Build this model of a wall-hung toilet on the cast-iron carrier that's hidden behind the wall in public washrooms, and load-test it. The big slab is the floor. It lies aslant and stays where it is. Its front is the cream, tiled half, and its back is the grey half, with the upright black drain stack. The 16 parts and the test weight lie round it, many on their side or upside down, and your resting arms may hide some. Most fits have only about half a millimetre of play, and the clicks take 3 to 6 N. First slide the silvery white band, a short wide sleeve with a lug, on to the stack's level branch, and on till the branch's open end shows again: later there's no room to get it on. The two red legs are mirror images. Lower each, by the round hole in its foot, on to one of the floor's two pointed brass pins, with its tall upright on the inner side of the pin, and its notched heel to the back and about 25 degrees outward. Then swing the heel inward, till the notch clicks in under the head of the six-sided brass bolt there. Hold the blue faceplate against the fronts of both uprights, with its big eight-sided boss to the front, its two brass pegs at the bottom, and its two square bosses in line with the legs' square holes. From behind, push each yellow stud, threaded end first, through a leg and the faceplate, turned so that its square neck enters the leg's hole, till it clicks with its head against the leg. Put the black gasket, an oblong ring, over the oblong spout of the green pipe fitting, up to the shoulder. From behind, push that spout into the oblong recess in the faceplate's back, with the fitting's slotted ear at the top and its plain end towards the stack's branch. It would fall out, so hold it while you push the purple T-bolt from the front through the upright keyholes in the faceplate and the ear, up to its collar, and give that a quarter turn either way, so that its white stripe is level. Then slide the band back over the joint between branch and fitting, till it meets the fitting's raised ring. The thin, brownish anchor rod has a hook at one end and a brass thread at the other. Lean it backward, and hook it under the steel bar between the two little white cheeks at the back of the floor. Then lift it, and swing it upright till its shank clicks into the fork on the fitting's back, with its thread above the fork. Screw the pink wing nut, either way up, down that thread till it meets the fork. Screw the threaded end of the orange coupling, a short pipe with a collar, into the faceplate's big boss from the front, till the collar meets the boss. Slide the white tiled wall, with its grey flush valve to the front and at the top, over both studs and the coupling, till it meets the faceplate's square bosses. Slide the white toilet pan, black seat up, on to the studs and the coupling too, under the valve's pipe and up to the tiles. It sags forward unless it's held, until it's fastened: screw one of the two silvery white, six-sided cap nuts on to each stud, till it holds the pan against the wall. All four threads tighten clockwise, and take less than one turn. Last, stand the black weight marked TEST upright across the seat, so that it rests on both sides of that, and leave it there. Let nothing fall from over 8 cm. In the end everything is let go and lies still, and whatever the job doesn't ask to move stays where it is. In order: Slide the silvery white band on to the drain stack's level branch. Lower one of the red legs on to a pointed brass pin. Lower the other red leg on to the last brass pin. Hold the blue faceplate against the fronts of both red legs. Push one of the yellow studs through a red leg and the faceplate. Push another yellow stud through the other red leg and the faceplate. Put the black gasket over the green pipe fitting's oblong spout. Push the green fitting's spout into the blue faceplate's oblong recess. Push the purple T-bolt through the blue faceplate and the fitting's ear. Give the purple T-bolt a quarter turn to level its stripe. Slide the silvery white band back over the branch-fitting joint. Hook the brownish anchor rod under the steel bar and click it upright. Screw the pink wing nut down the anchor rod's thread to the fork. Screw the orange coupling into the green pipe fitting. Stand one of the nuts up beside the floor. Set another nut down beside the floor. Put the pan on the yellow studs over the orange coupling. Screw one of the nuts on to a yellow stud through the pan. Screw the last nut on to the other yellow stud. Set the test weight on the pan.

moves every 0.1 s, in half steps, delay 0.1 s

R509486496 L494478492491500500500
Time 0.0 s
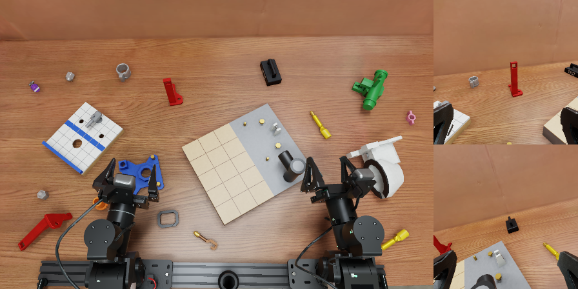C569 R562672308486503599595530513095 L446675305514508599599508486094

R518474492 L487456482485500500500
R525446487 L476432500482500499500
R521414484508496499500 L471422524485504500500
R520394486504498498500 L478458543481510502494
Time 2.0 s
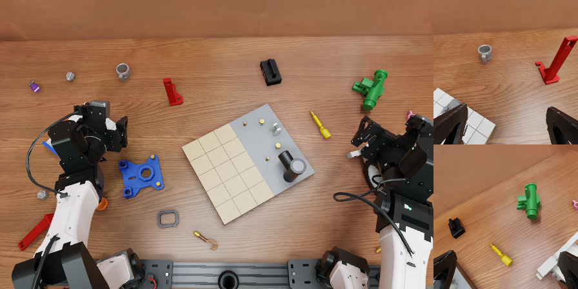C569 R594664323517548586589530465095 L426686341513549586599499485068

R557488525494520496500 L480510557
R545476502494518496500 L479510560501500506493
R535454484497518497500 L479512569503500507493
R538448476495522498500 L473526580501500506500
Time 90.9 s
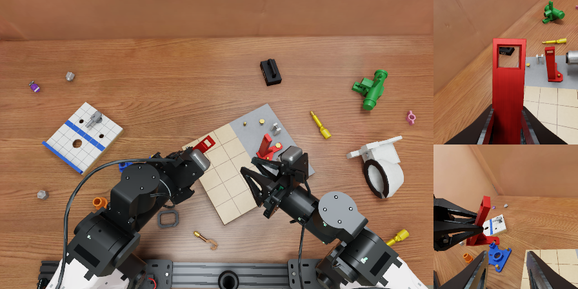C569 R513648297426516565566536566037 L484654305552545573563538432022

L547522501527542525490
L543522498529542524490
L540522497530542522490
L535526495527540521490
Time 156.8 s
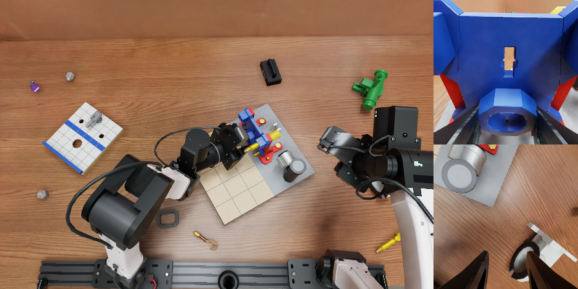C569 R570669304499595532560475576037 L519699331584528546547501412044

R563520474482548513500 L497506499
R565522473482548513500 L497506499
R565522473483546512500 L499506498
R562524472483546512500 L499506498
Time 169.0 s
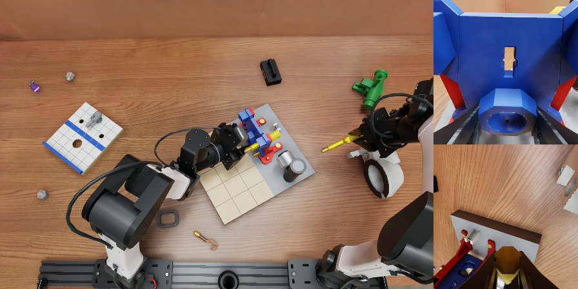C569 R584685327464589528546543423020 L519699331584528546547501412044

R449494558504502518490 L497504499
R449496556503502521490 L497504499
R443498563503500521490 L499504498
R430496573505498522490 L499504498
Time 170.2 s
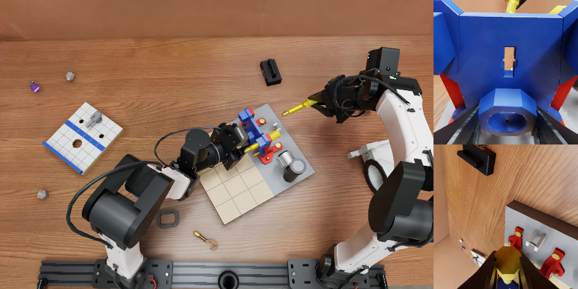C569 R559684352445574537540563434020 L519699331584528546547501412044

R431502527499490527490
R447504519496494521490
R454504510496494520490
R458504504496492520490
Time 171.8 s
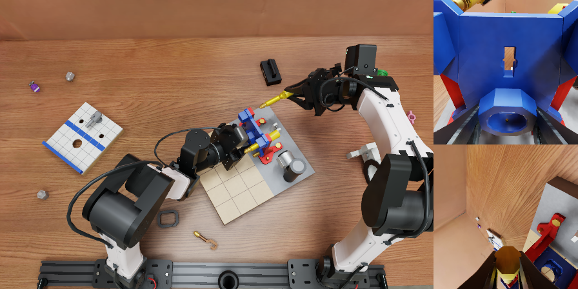C569 R544682356428560535534574442020 L519700331584528546547501412044

R491514495494498505490
R495504498
hold
hold
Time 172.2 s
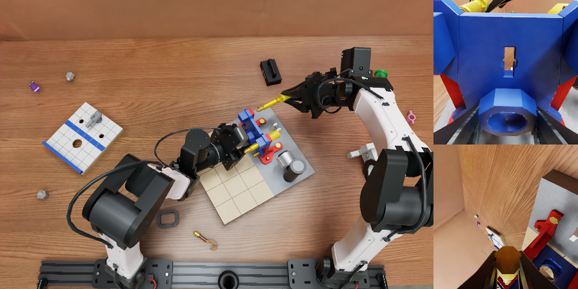C569 R542685355426560532532572439020 L519700331584528546547501412044

hold
R497502499
R493502499499500498490
R489502496
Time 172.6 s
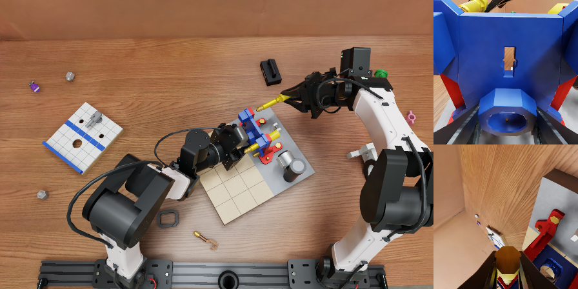C569 R542685355426559532532573439020 L519700331584528546547501412044

R489502494
R494502496
hold
R504494500
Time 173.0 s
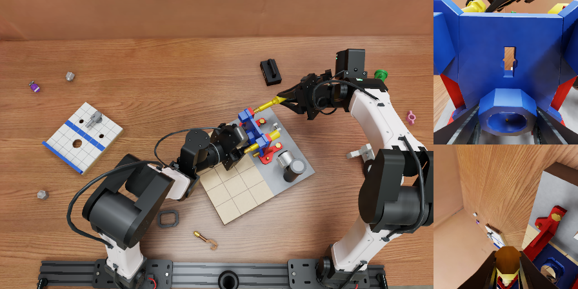C569 R540686354425559530532572438020 L519700331584528546547501412044

R504494500
R504494500
R504494500
R504492500
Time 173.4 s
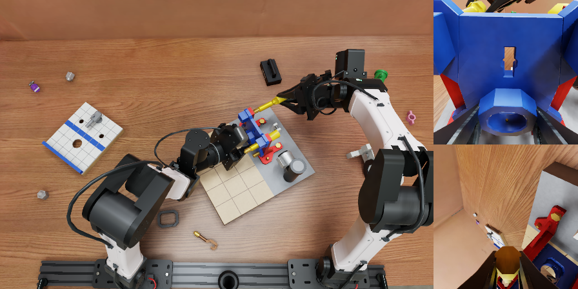C569 R540686354426560530532571438020 L519700331584528546547501412044

R503490501
R503490501
R500490500
R500492500
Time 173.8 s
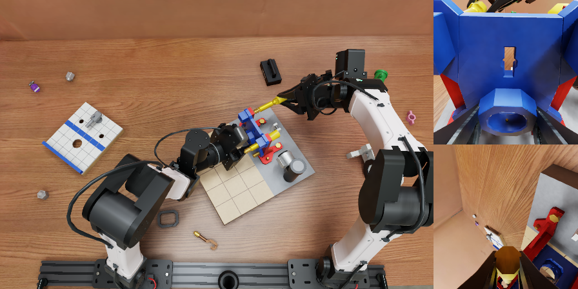C569 R540686354427560531533571438020 L519700331584528546547501412044

R500494500
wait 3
R497500499
R495500498
R492500497
R491500495
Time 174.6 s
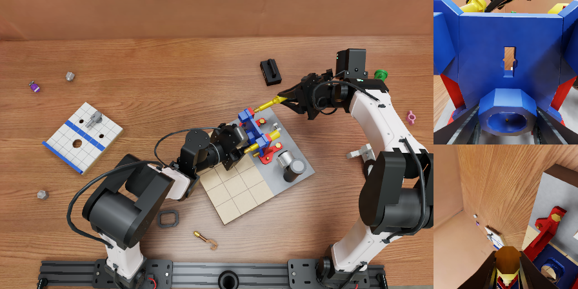C569 R540685354427560531533572439020 L519700331584528546547501412044

R491500495
R491500495
R491500495
R491500495
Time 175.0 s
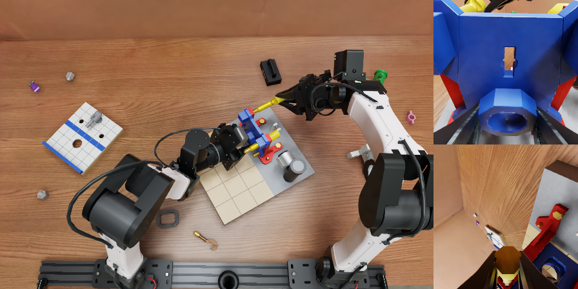C569 R538685353426560531533572439020 L519700331584528546547501412044

R491500495
R491500495
R491500495
R491502495
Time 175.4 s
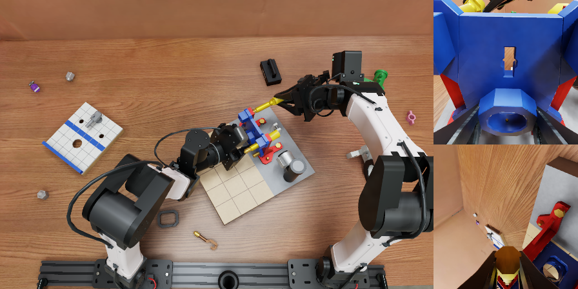C569 R537685352427560532533572439020 L519700331584528546547501412044

R491502495
R491502495
R491502495
R491500495
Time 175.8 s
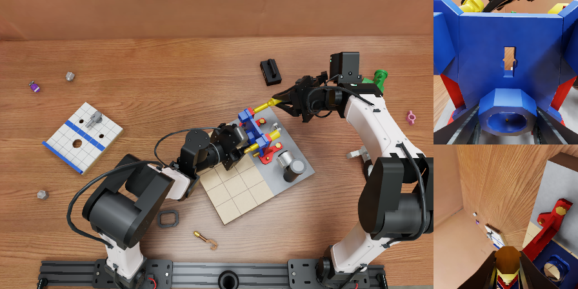C569 R536685352426560532533572439020 L519700331584528546547501412044

R494500496
R497502497
hold
hold
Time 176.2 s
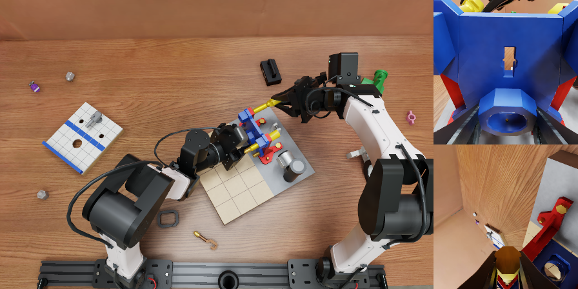C569 R536685351427560532533572439020 L518700331584528546547501412044

hold
R494500496
R489502494
R482500490503498501490 L503498497
R479502488504498505490 L506498495500502500490
R476502485509496509490 L506498495
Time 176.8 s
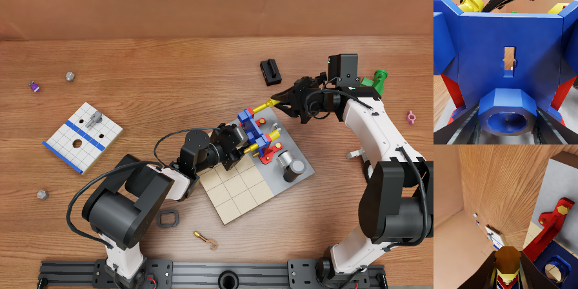C569 R535685351427560534533574441020 L518700331584528546548501412044

R472504482509496511490 L505498498
R468506482508494514490 L505498498
R464508479507492515490 L506498495
R461508476507492516490 L506498495
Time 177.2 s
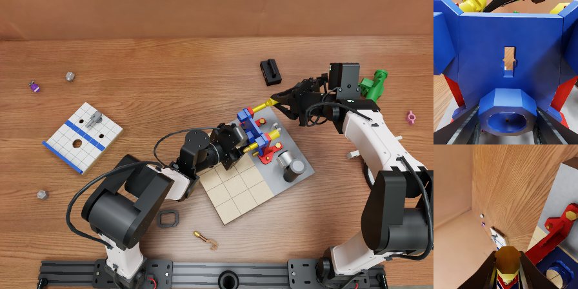C569 R535684352427554542530581449020 L518700331583529547549501413044

R457510473506490517490 L506498495
R455512472504490518490 L507500492499506498490
R466508478505492515490 L506498495
R469508479507494515490 L505498496
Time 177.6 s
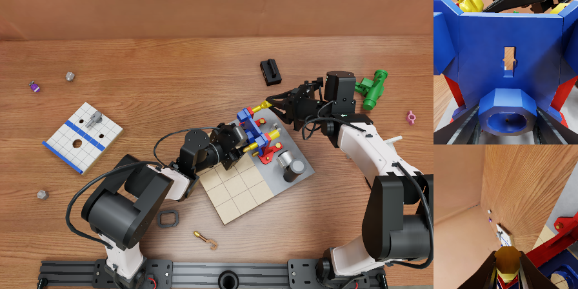C569 R531684350423545546525587458020 L518700331583529547549501413044

R465508476507492515490 L506498495
R462508475507490516490 L506498495
R457508473507488515490 L507498497
R459508472499486513490 L507500497
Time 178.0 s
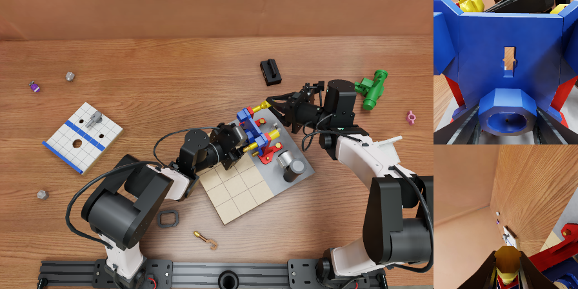C569 R531684350423537552520592465020 L518700331584529547549501413044

R459508472493484510490 L505500498
R458508475493484508490 L506500495
R458506475494482507490 L507500497
R458506475494482507490 L505500496
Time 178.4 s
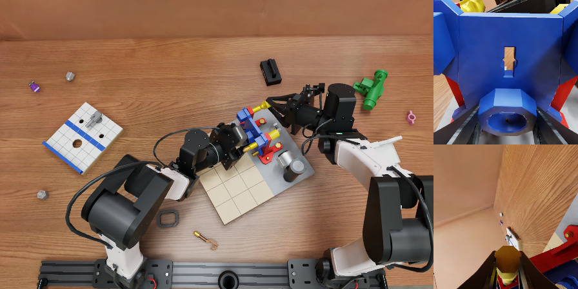C569 R531684350423533554518593468020 L518700331584529547549501413044

R458506475494482507490 L505500498
R458506475494482507490 L505500498
R458506475494482507490 L505500498
R458506475496482506490 L505500498
R458506475496482506490 L505500498
R458506475494482507490 L505500498
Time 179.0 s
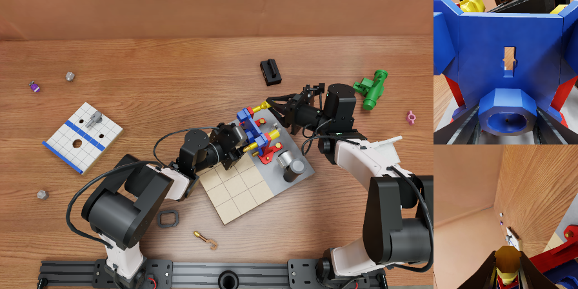C569 R531684350423533554517593468020 L518700331584528547549500413044

R458506475494482507490 L504500498
R459506477494482505490 L504500498
R476504487495488504490
R485502491497492503490
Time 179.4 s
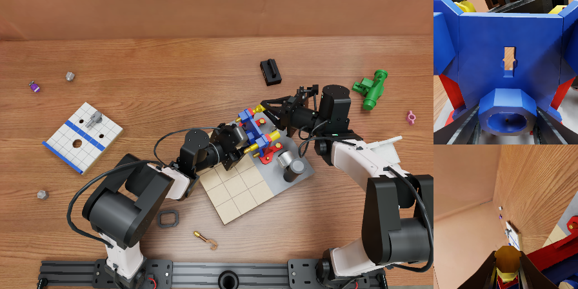C569 R528685348420533550518593467020 L519700331585528545547500411044

R486502493497492503490
R488502492497492503490
R488502492497492503490
R489502494497494503490
R489502494497494503490
R489502494497494503490
R490502493499494503490
R490502493
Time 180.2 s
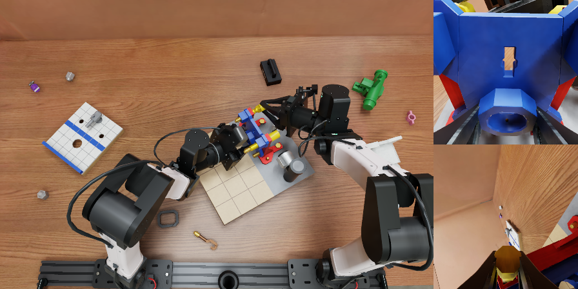C569 R527685348419533549518593467020 L518700331585528545547500412044

R492502493
R492502493
R492502493
R492502493
R492502493
R492502493
R498502496500498500490 L497500503
R502502499500500500490 L494500505
R504502500 L492500506500496500490
L494500505
L494500505
R504502500500502500514 L492500506
R504502500500502500507 L494500505
R504502500500502500505 L494500505
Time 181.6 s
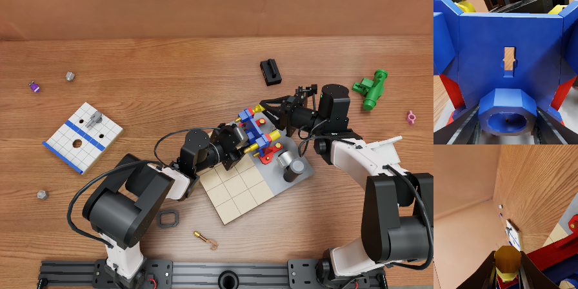C569 R527685348419532549518593467021 L519700331585528545547500412044

R522504514500512496500 L491500509
R522502514502512495500 L491500509
R519502513502512495500 L492500506
R517502512502510495500 L492500506
R514502511491508489500 L492500506
